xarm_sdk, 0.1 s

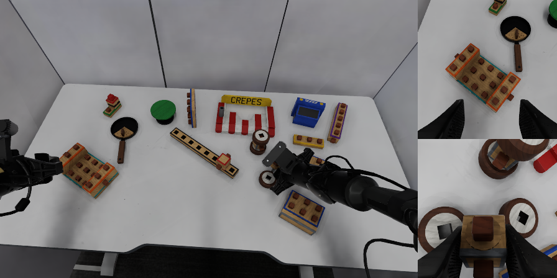R 366 -184 64, 56 19 -80, 70 -63 34, 31. L 236 346 251, 63 11 -77, 18 -98 0, 46. Camera 20 -8 695, 56 4 -83, 7 -100 0
right.set_servo_cartesian([365.6, -183.8, 64.0, 157.3, -29.3, 59.5])
right.set_gripper_position(266)
left.set_servo_cartesian([236.2, 346.3, 251.4, 180.0, -39.6, 10.4])
left.set_gripper_position(398)

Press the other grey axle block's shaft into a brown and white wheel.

right.set_servo_cartesian([380.3, -186.5, 72.3, 160.9, -39.9, 51.4])
right.set_gripper_position(0)
left.set_servo_cartesian([236.1, 346.4, 251.3, 179.9, -39.6, 10.5])
left.set_gripper_position(408)
